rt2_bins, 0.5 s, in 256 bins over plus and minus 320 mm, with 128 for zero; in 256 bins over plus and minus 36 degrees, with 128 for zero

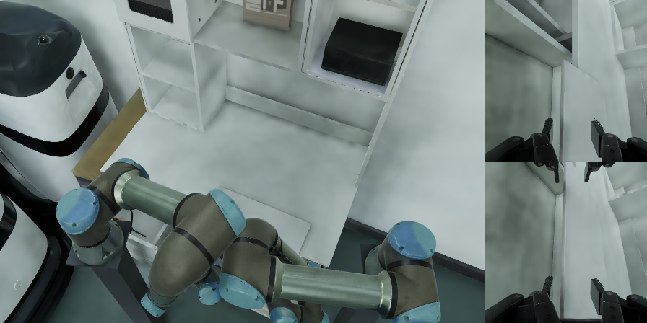R 97 -75 27, 85 24 -47, 51 -18 84, 45. L 160 105 30, 86 6 -51, 51 -18 84, 46. Camera -522 -57 1482, 58 6 -81, 10 -99 0

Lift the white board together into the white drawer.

0 136 126 122 128 128 128 121 137 125 122 128 128 128 121
